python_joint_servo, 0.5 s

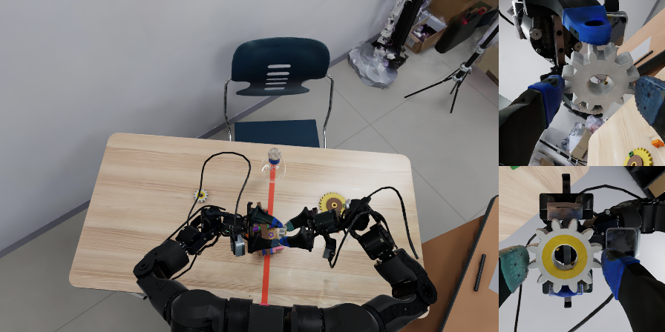R joints 51 53 -51 101 -67 -25 72, 232 -28 316, -19 84 -51, -79 18 58, 52. L joints -36 -40 59 83 15 -14 -66, 234 -17 313, -14 -97 18, -59 -6 -81, 52. Camera -28 50 1249, 44 3 -90, 9 -100 1
right.servo_j([0.883, 0.928, -0.883, 1.755, -1.164, -0.442, 1.249])
right.gripper.move(0.052)
left.servo_j([-0.637, -0.704, 1.023, 1.453, 0.258, -0.242, -1.158])
left.gripper.move(0.052)

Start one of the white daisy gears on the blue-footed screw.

right.servo_j([0.877, 0.934, -0.881, 1.756, -1.168, -0.443, 1.242])
right.gripper.move(0.011)
left.servo_j([-0.637, -0.704, 1.023, 1.453, 0.258, -0.242, -1.153])
left.gripper.move(0.069)
